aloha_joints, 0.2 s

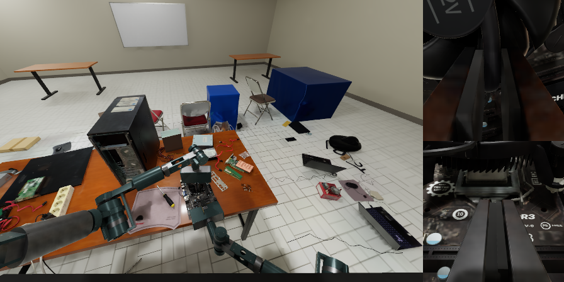R joints -82 99 33 -68 -69 37 82, 525 64 31, 89 32 -33, 34 -94 -1, 0. L joints -130 -103 149 -58 -28 92 -57, 566 80 84, -1 1 -100, 2 -100 -1, 6. Torso joints 140. Base. Camera 104 0 790, 78 0 -63, 0 -100 -1
[-2.275, -1.803, 2.597, -1.016, -0.487, 1.602, -1.000, 0.08, -1.429, 1.724, 0.572, -1.184, -1.208, 0.644, 1.427, 0.00, 0.140, 0.000, 0.000, 0.000]

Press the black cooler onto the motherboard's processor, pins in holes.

[-2.282, -1.807, 2.595, -0.993, -0.488, 1.607, -1.003, 0.00, -1.432, 1.724, 0.580, -1.192, -1.177, 0.648, 1.397, 0.00, 0.140, 0.000, 0.000, 0.000]
